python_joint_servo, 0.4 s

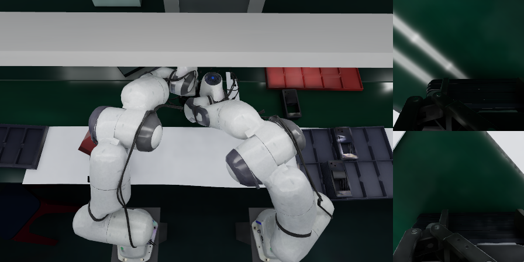R joints 47 35 -19 -112 23 147 -32, 552 -5 31, 5 5 -100, -69 72 0, 85. L joints -9 41 -13 -96 5 135 113, 626 64 33, -6 -5 -100, 69 -72 0, 86. Camera 2 39 1184, 36 0 -93, 1 -100 0
right.servo_j([0.818, 0.603, -0.331, -1.962, 0.402, 2.569, -0.566])
right.gripper.move(0.085)
left.servo_j([-0.154, 0.721, -0.220, -1.681, 0.095, 2.358, 1.972])
left.gripper.move(0.086)

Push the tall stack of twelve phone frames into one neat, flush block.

right.servo_j([0.825, 0.571, -0.332, -2.011, 0.410, 2.607, -0.568])
left.servo_j([-0.155, 0.721, -0.220, -1.682, 0.095, 2.358, 1.972])
left.gripper.move(0.085)
